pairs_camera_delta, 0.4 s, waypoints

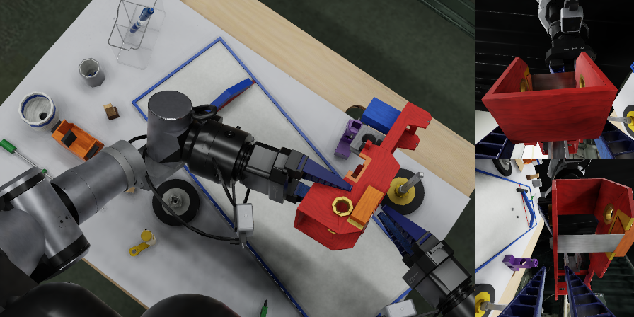R 222 86 1019, -66 -69 31, -2 -40 -91, 30. L 152 56 990, 91 38 -18, 3 36 93, 83. Camera 1197, 0 -24 -97

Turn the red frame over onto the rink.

R: position x=-22 y=-20 z=+10 rotation rx=-0.1 ry=+0.1 rz=-0.3 grip=-1 | L: position x=+0 y=+0 z=+0 grip=-41
